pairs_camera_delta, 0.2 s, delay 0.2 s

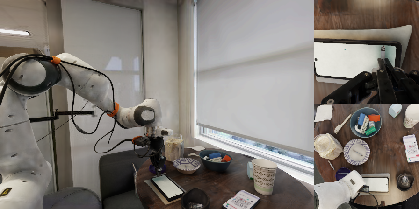R 6 320 710, 10 99 -12, -45 15 88, 6. Camera 411, -2 -100 -7

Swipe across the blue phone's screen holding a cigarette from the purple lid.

position x=+17 y=-14 z=-5 rotation rx=+0.9 ry=+3.7 rz=+0.1 grip=-5
